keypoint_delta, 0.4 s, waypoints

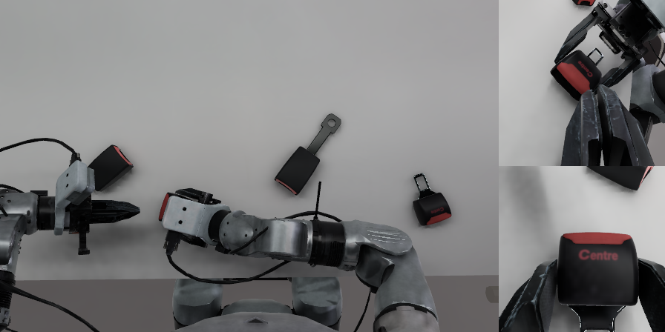R -133 692 13, -76 61 23, 28 -1 96, 52. L -190 636 10, 90 43 3, 28 -53 -80, 0. Camera 721, -1 99 13, 100 1 0

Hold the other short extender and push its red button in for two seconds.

R512493508498482520468482444 L509507499501496497502496497
